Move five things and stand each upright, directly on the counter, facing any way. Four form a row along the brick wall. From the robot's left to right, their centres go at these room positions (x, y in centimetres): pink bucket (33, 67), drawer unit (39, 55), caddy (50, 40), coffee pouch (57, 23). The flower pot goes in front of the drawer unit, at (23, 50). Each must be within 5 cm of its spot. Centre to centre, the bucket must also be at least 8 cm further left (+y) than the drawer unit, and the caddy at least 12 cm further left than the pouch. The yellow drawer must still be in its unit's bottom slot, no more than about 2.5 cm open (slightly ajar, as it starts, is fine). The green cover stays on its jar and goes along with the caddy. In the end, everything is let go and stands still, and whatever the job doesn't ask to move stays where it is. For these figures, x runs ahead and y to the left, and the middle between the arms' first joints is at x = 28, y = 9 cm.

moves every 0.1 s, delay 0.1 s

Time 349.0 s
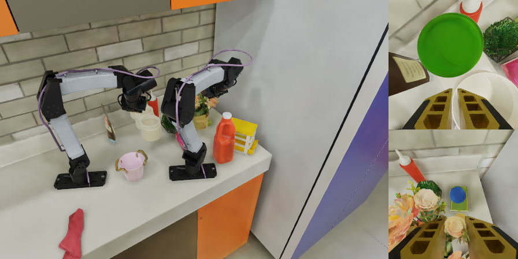C538 R510651504466568565589501545025 L436658486493586550600510498006

R454494478498505502500 L439439492500497502494
R456495481499505502500 L432453489500497501494
R459495485500506501500 L430461486499497501494
R461495492502507501500 L429474481499494499494
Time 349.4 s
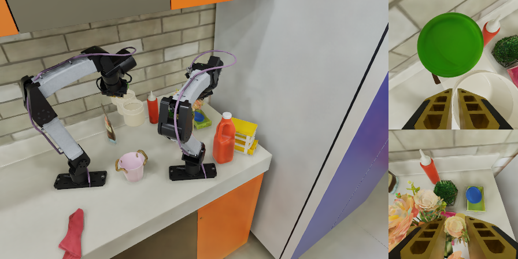C538 R493651497464570561588503548025 L415642485488585551599510507006

R463495497503508501500 L431482479499492498494
R463494503505510502500 L433494474500488498494
R464492508506512502500 L435506471499485499494
R463491513508514504500 L441518468499480499494
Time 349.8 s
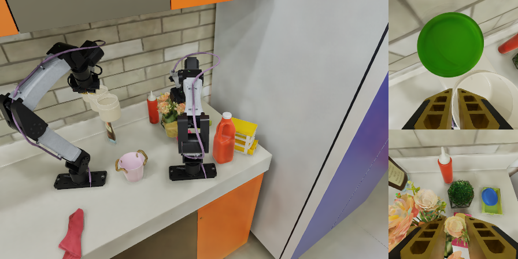C538 R477653493463573558586502552025 L389638478479585549596509526006

R462489518509515505500 L445523469499476498494
R462491522510517506500 L452529471501472498494
R460493526510518507500 L456531475503469498494
R460495528510520508500 L462533481505467499494
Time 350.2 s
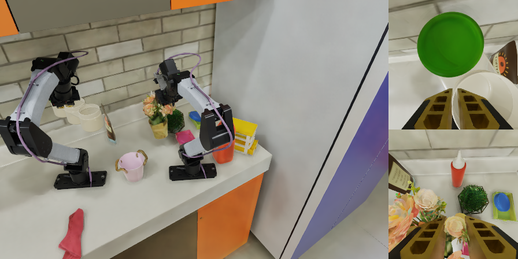C538 R462656494467573559587500549025 L370648465464586536582511557006

R460494530510522509500 L463533486507463499494
R462497532511523510500 L467535495508461500494
R463497533512523510500 L469535499509458501494
R469498532512521511500 L475535507511457501494
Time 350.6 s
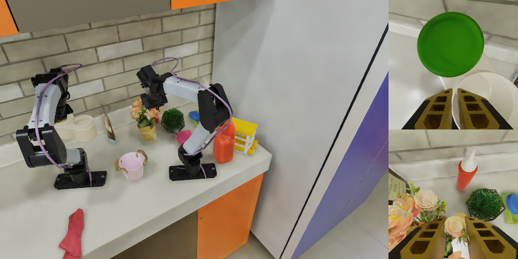C538 R449664500478575563593496537025 L360663459454587518554512583006

R474501530512519511500 L479537512511455501494
R481500525511515511500 L486538519511458502494
R485501520511511510500 L491540523510461503494
R491501514509508509500 L497537523509468505494
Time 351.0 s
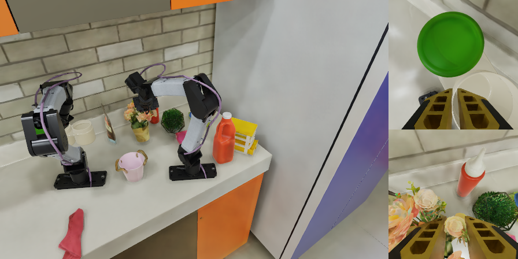C538 R444671506486573567597496525025 L356678462451587498518513597006

R494500510508506508500 L501536522509474505494
R496498507507504507500 L501530516508482505494
R498500505505503505500 L500525511507488504494
R499499503504502503500 L499518507505492504494
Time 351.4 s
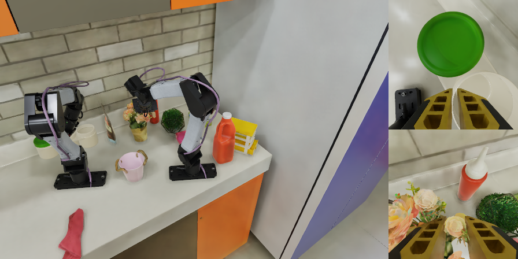C538 R442672508485569571598499522025 L357690466450586490499511599006

R500499502503502502500 L499515504503496503494
R501499501503502501500 L498509503502497503494
R501499501503502501500 L498506501501498502494
R501499501503502501500 L498502502
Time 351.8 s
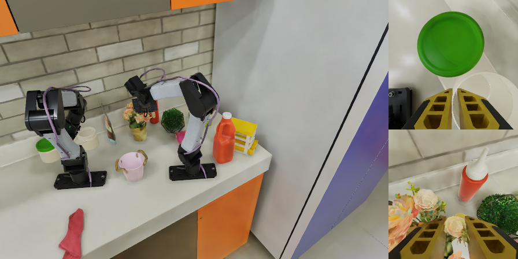C538 R442672508484569571598500522025 L357694467450586490496510599006

R501499501502502501500 L498501501
hold
hold
L499500498
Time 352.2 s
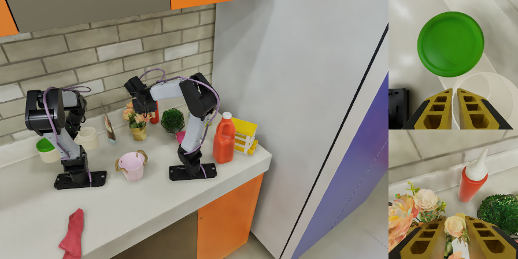C538 R442673508485568572598500520025 L357694468450586491495508600006

L499499498
L499500498
L499500498
hold
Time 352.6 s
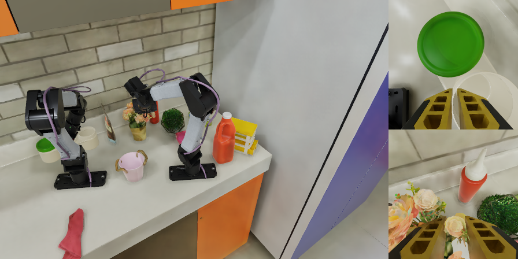C538 R442673508485567572598500520025 L357694468449586490494508600006

hold
hold
hold
R501499500500500500522 L499499498499501501540
